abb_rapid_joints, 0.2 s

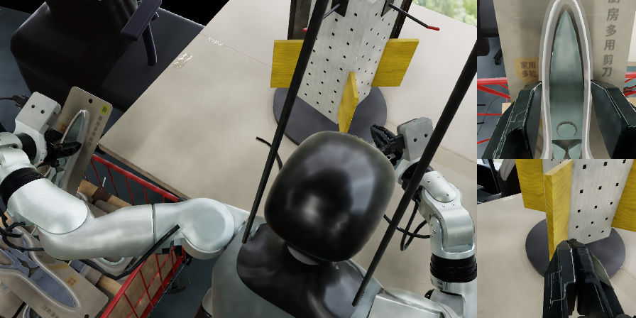R joints -39 -27 9 -29 41 55 16, 322 9 170, 54 82 -18, 83 -55 -1, 0. L joints 75 64 65 35 -58 7 -74, 40 476 140, 70 1 -71, 2 -100 0, 37. Camera -213 -34 870, 44 27 -86, 52 -86 0
T_ROB_R: MoveAbsJ [-39.4,-27.5,9.2,-29.3,41.3,54.8,16.0], vmax, fine, tool0;
T_ROB_R: g_MoveTo 0.0;
T_ROB_L: MoveAbsJ [75.3,63.9,65.4,35.4,-58.3,7.4,-73.8], vmax, fine, tool0;
T_ROB_L: g_MoveTo 36.8;

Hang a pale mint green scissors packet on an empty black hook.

T_ROB_L: MoveAbsJ [75.1,58.3,76.9,18.8,-69.3,12.5,-68.4], vmax, fine, tool0;
T_ROB_L: g_MoveTo 0.6;
